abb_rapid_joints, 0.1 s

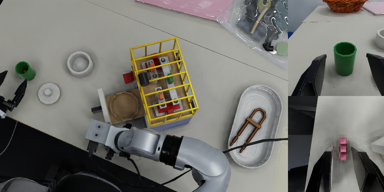R joints -82 -23 80 -10 71 57 8, 179 79 15, -6 46 -89, 99 11 -1, 23. L joints 21 64 -11 16 -72 -41 -16, 236 365 63, 99 -4 -15, -4 -100 1, 55. Camera 101 -53 940, 24 9 -97, 37 -93 0
T_ROB_R: MoveAbsJ [-82.5,-23.0,79.6,-9.9,70.7,56.7,7.6], vmax, fine, tool0;
T_ROB_R: g_MoveTo 23.3;
T_ROB_L: MoveAbsJ [21.5,64.0,-10.9,15.9,-71.7,-41.3,-15.6], vmax, fine, tool0;
T_ROB_L: g_MoveTo 54.6;

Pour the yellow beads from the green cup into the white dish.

T_ROB_R: MoveAbsJ [-82.7,-23.4,79.4,-9.9,70.8,56.6,8.3], vmax, fine, tool0;
T_ROB_R: g_MoveTo 25.6;
T_ROB_L: MoveAbsJ [13.0,59.4,-14.7,24.9,-68.6,-40.1,-18.2], vmax, fine, tool0;
T_ROB_L: g_MoveTo 55.2;
